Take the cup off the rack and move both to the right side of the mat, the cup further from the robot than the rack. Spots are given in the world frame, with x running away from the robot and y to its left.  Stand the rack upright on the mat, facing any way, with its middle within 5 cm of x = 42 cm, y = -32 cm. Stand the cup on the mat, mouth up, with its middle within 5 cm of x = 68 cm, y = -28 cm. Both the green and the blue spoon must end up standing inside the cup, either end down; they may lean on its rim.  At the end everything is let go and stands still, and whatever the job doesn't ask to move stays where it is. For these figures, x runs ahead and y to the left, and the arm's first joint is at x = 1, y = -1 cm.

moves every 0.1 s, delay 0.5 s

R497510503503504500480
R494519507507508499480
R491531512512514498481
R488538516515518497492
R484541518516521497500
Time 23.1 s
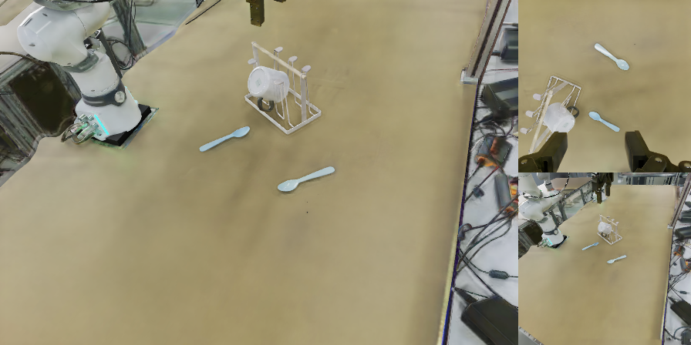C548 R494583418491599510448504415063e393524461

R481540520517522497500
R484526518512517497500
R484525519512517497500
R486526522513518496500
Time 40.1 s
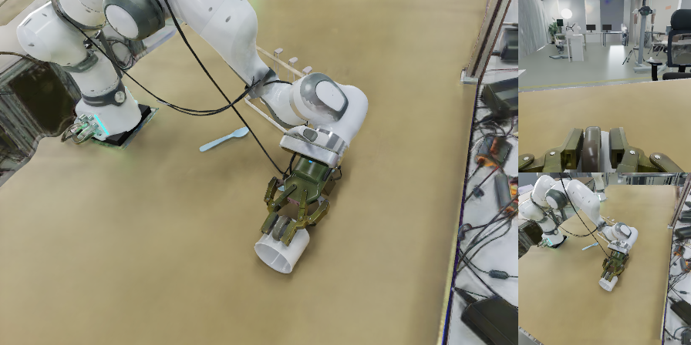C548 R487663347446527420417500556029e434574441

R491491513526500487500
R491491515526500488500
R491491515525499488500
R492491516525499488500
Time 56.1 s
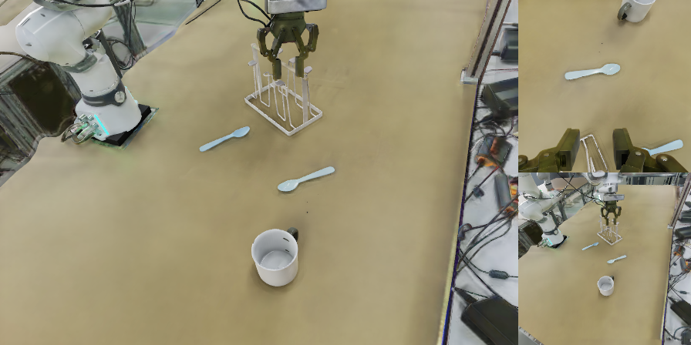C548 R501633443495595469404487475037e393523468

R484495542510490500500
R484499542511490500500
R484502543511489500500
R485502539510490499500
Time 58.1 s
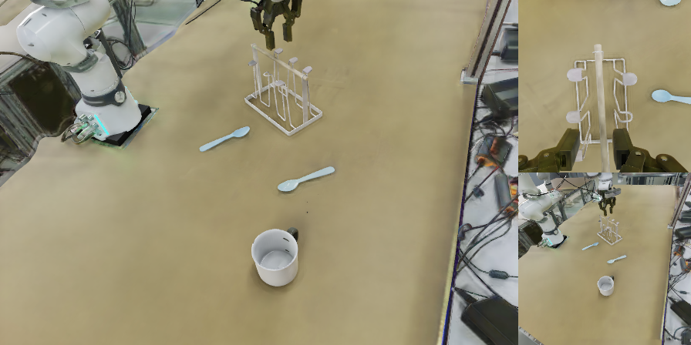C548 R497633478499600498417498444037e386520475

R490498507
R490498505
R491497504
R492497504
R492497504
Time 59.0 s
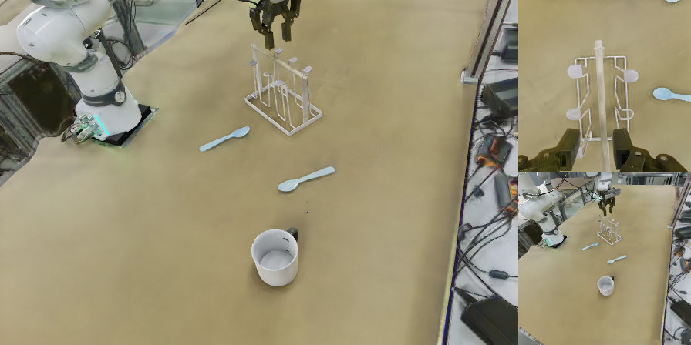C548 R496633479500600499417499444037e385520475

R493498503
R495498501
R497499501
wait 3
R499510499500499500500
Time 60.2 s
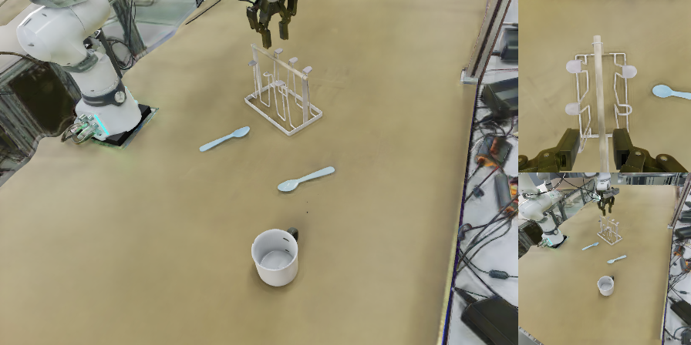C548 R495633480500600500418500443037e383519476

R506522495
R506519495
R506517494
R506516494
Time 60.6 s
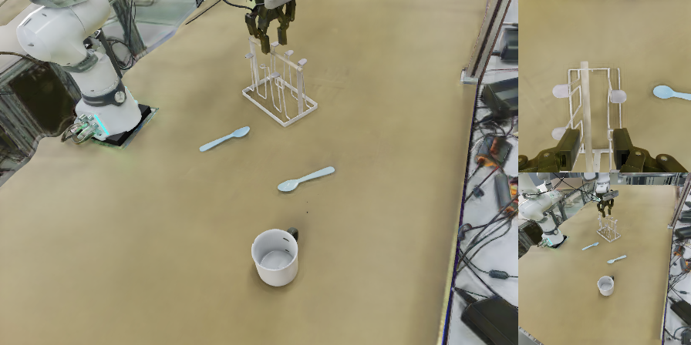C548 R493637479501600500418501443037e383519476

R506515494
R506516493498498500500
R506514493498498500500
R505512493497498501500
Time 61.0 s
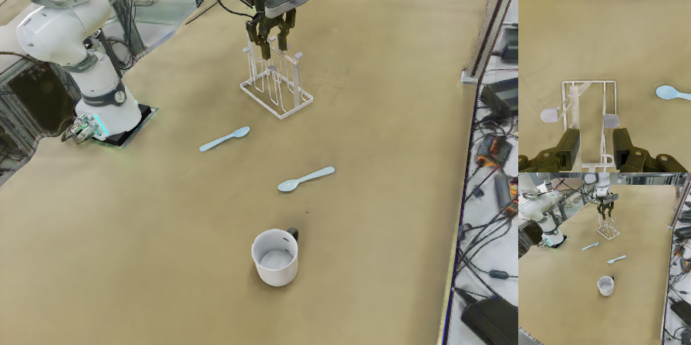C548 R493642479500600502418501443037e385520475

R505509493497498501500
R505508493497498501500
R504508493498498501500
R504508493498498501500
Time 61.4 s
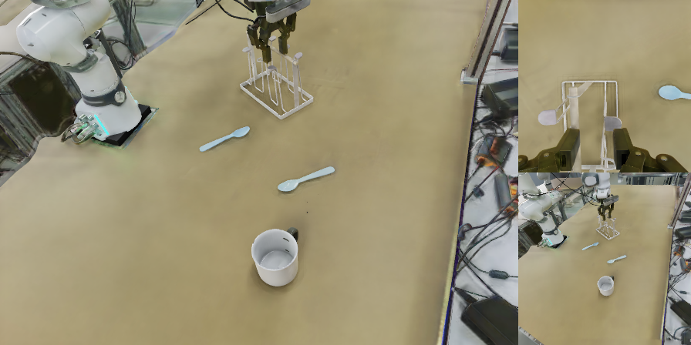C548 R494644479501600502418502443037e386520474

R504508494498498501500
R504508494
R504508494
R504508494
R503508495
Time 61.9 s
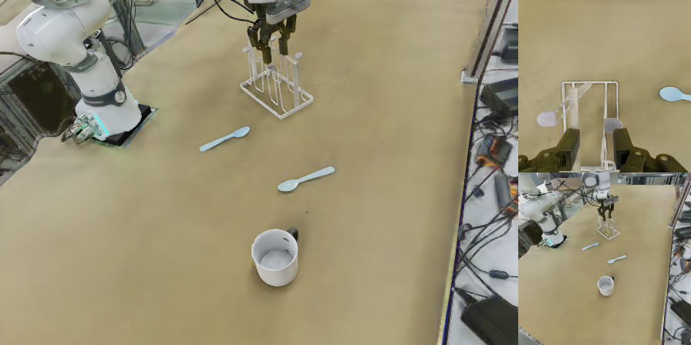C548 R494644479501600502418502442037e387520474

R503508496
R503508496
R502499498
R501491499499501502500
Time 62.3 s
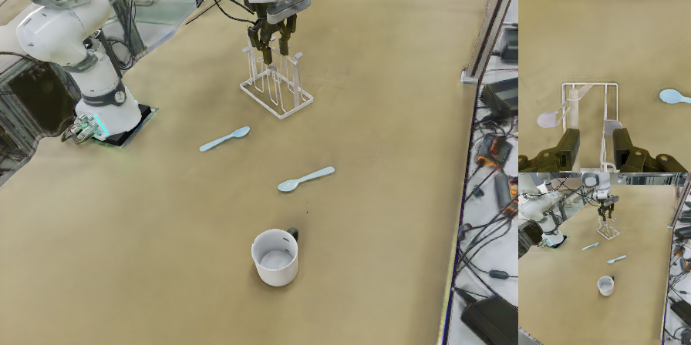C548 R494644479502600501419502441037e387520474

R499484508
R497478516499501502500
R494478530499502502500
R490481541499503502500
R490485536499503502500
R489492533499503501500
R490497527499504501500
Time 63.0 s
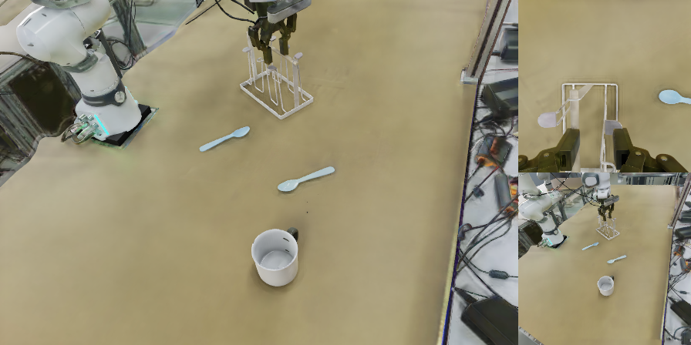C548 R494643479501600501419501441037e386520475

R491499521500504501500
R492505515500504501500
R494508511500503501500
R496510508500503501500
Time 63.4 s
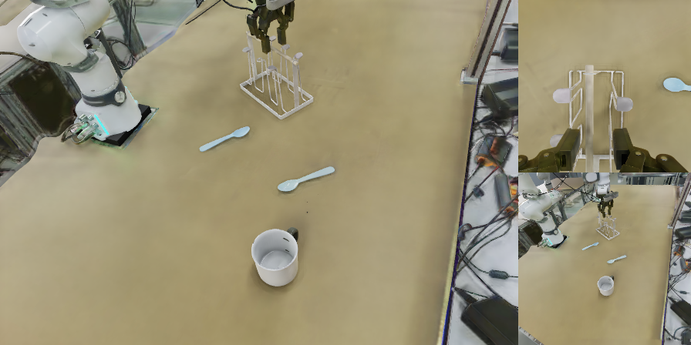C548 R493641490500600500420500440037e385520477

R498510508500503500500
R500511507500503500500
R501511507500503500500
R501511506499503500500
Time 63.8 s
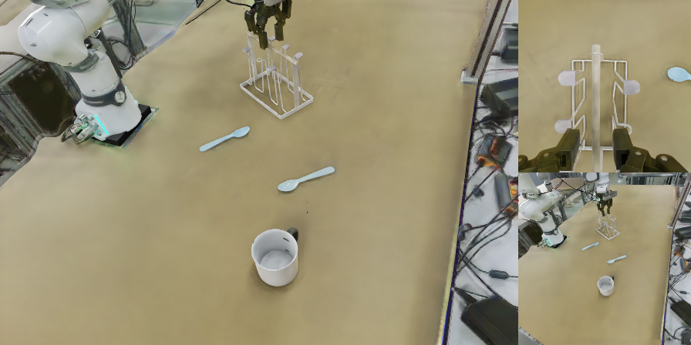C548 R491642494499600500420499440037e385520477

R502511505
R502508504
R502505504
R502502503
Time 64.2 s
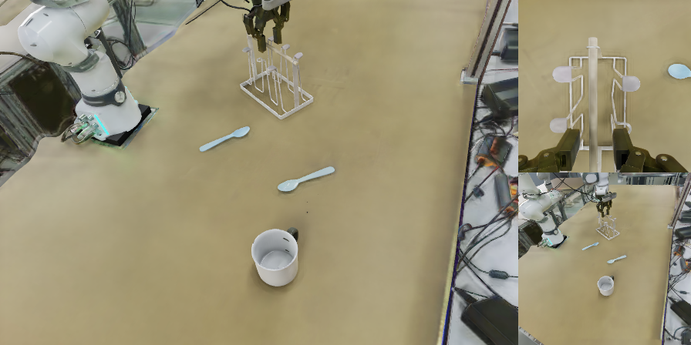C548 R490645495499600500419499441037e386520477

R502501503
R502500503
R502500502
R502500502
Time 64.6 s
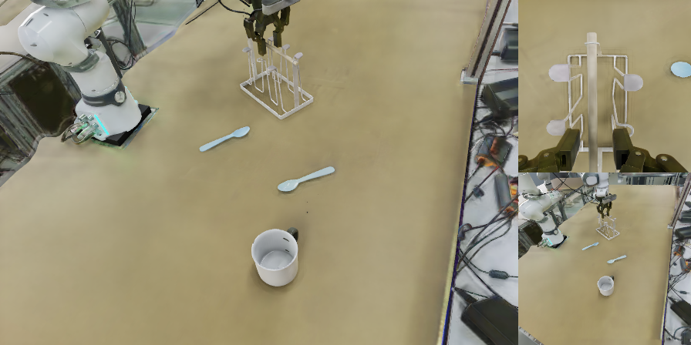C548 R490647495499600501419499441037e387521477

R502500502
R502500502
R502500501
R502500501
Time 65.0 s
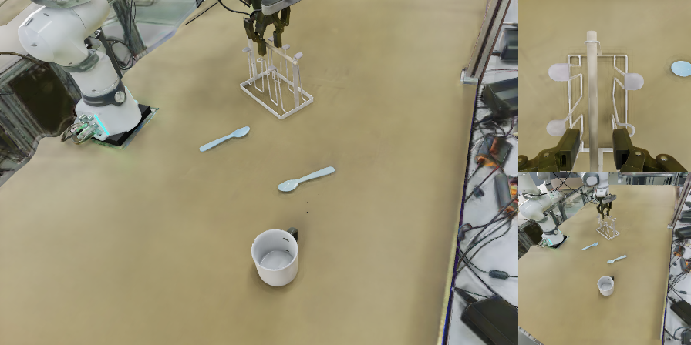C548 R490647495499600500419499442037e388521477

R502500501
R502500501
R502499501
R502499500
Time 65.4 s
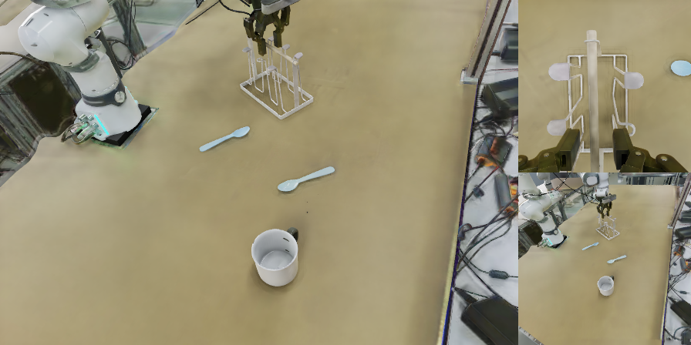C548 R490647496499600499418499443037e388521477

hold
hold
hold
R500499500500500500463
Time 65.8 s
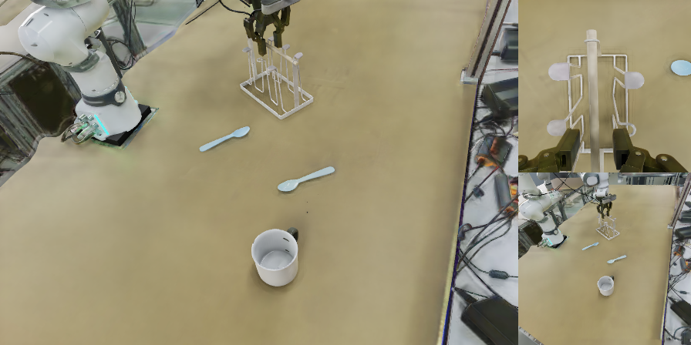C548 R490648496499600499418499443037e388521477

R500500499500500500463
R500500499500500500463
R499500499500500500475
R499500499500500500486
R499500499500500500489
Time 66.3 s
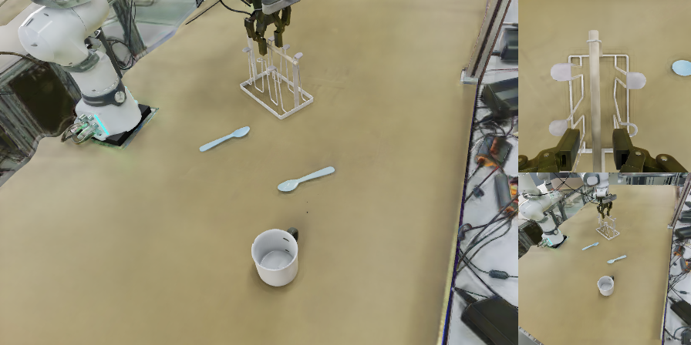C548 R491648496499600499418499443037e388521477

R499500499500500500489
R499500499500500500489
hold
hold
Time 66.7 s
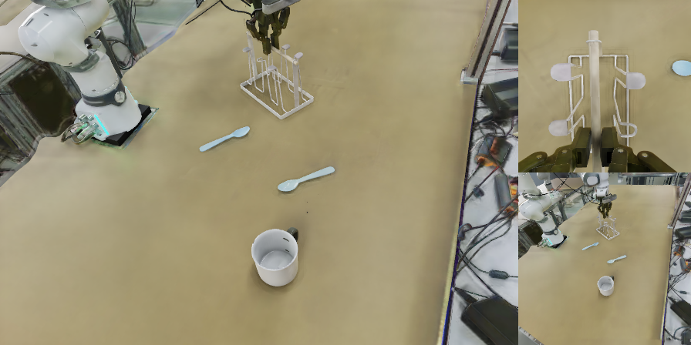C548 R491648496499600499418499443011e388521477

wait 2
R499493499
R499485499
R496477492
R492468484500498500490
R486465473500497500490
R480464465501496500490
R477467464502496499490
R473473462502495499490
R470479462501495499490
R469482461501495499490
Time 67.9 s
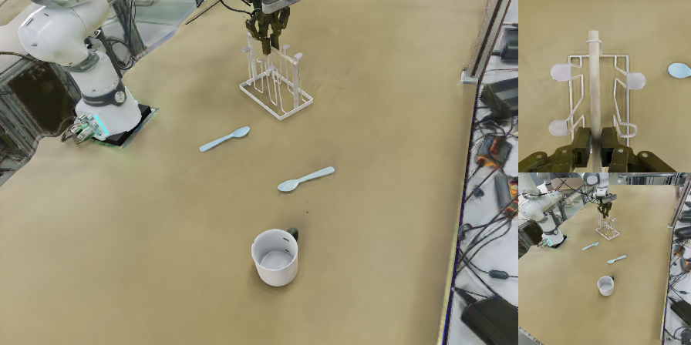C548 R490645492498600498418498442011e386520477

R475484473502496499490
R475485473502496498490
R475485471502496498490
R473485466502495498490
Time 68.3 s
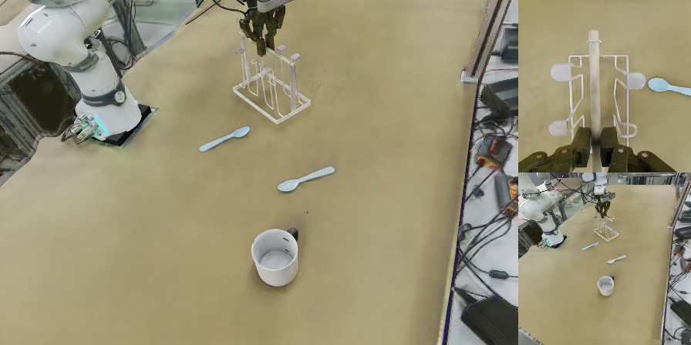C548 R486639479498600498421497439011e379519478

R477485474502496498490
R477485473503496498490
R476486472503496498490
R474486467503495498490
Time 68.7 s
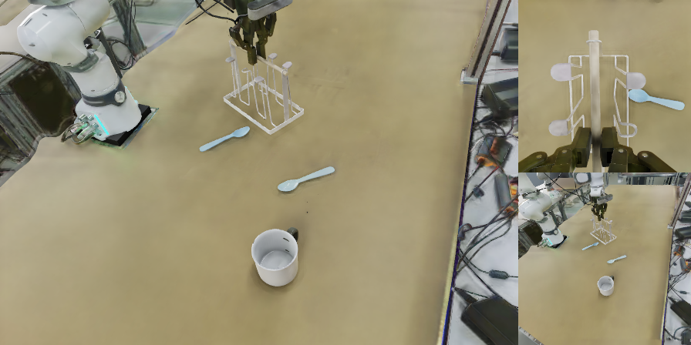C548 R480638468498600497423496437011e373518479

R478487475503496498490
R477487474502496498490
R477487473502496498490
R475487468502495498490
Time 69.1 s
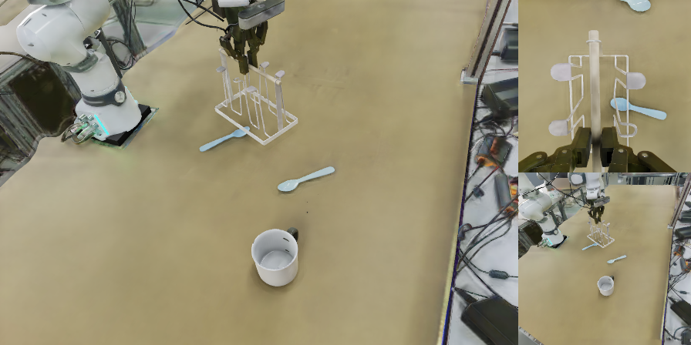C548 R475638457498600497425496434011e370518479

R479487475502496498490
R478488473501495498490
R477488471501495498490
R475488466500494498490
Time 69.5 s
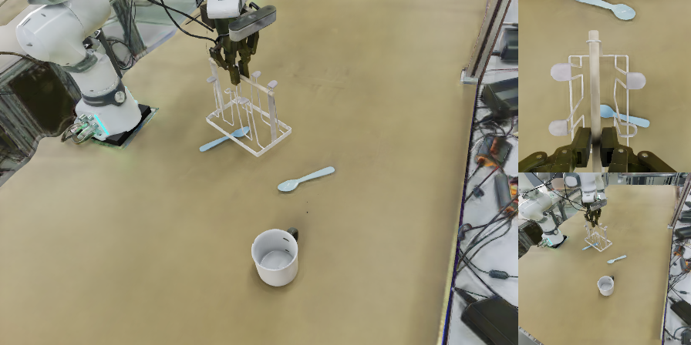C548 R469637447497600498427497432011e367517479

R479488472500495498490
R478488469499495498490
R477489467499494499490
R475489462498494499490
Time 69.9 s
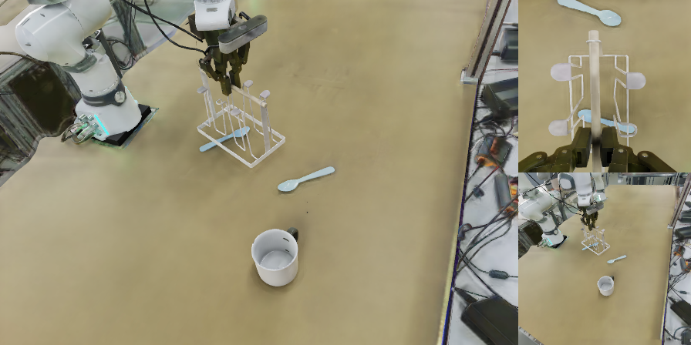C548 R464637437498600500429498430011e365517479

R480489470499495498490
R480490469499494498490
R480491467499494498490
R478491462498493499490
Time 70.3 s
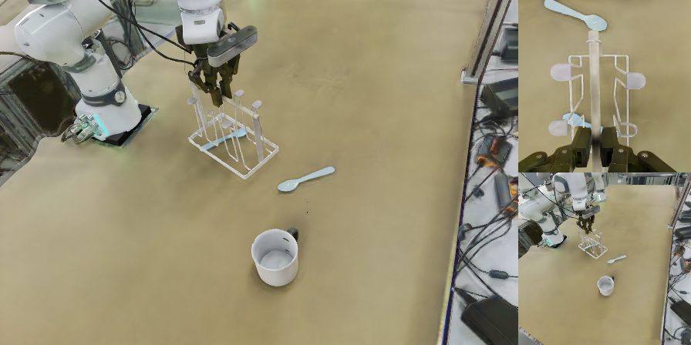C548 R459637427498600501431499428011e364517478

R483492469498494498490
R485492467499494498490
R485493464499494498490
R484494458499494499490
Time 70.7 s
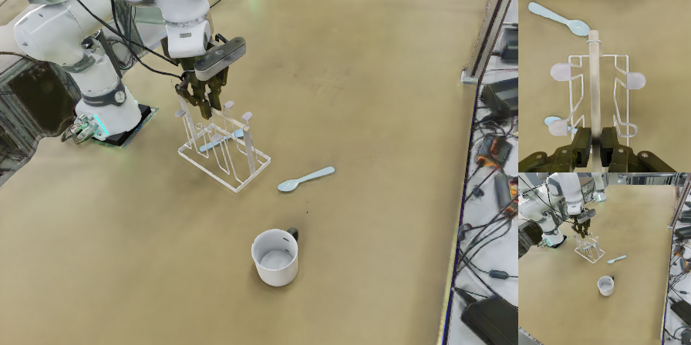C548 R453637417498600501434499425011e364517476

R488494464499495499490
R489495462499494499490
R490496460499494499490
R487496455499493499490
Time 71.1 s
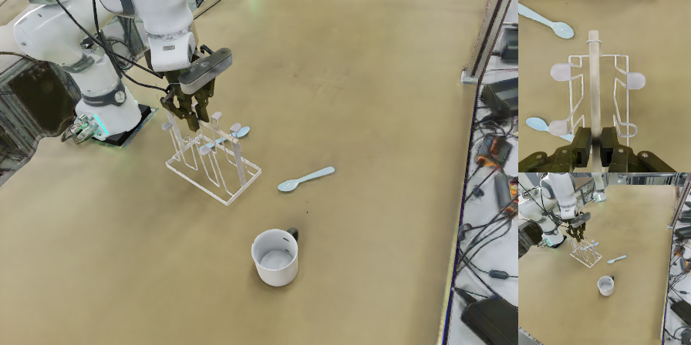C548 R447637407499600501436499423011e363517475

R490496463499494499490
R489496461499494499490
R489496459499494499490
R487496455499494500490
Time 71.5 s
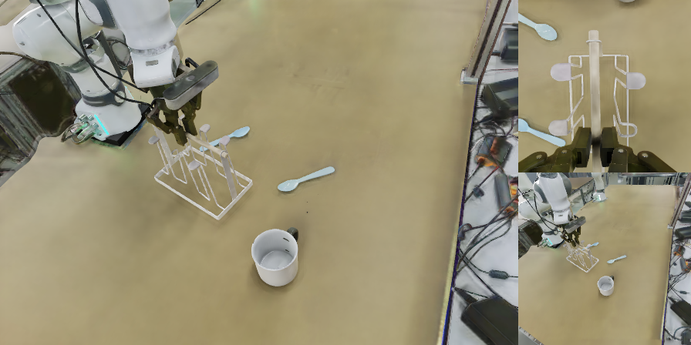C548 R441638397499600500439500421011e364517472

R490496462499495500490
R489497461499494500490
R488499459499494499490
R487499457499494499490
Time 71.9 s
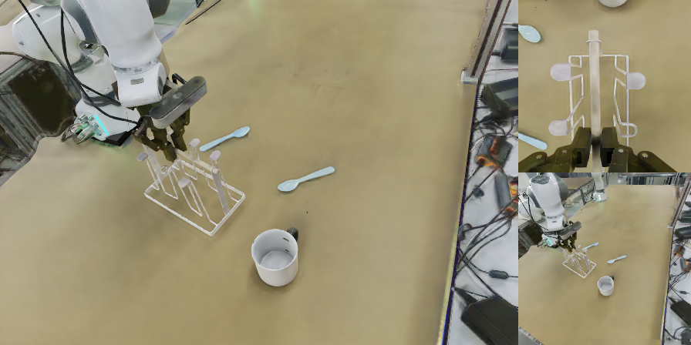C548 R436639386499600500442500419011e367518468

R491498465499495499490
R493500470499495499490
R497502474499495498490
R498503477500495498490
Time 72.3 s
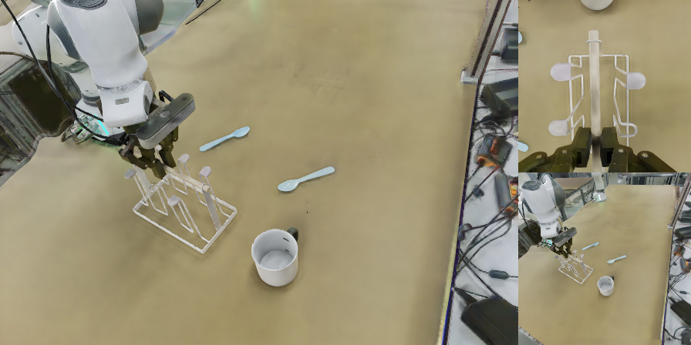C548 R432640376498600500445499417011e370518463

R499500482500496498490
R502501487500497498490
R505502491500498497490
R506502493500498497490
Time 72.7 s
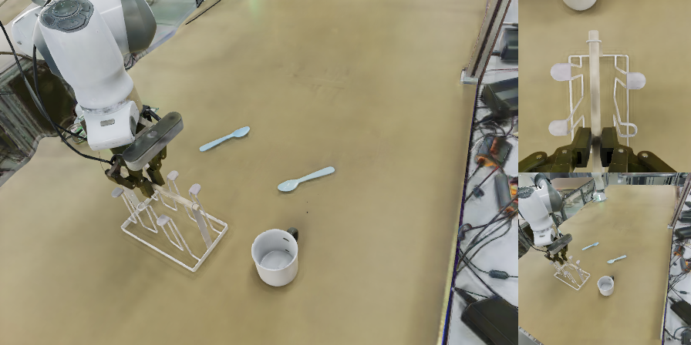C548 R427643367498600499447498415011e373519459

R506502494500498497490
R505502495500498496490
R505503497501498497490
R504506498501499497490
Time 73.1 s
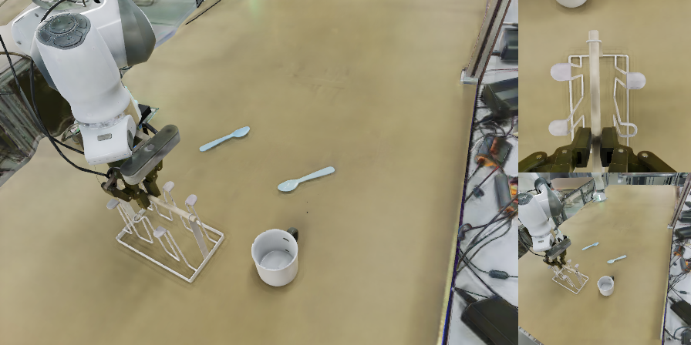C548 R425646363496600499448498414011e375520456

R505506499501499497490
R505505499501499497490
R505505499501499497490
R505505499501499497490
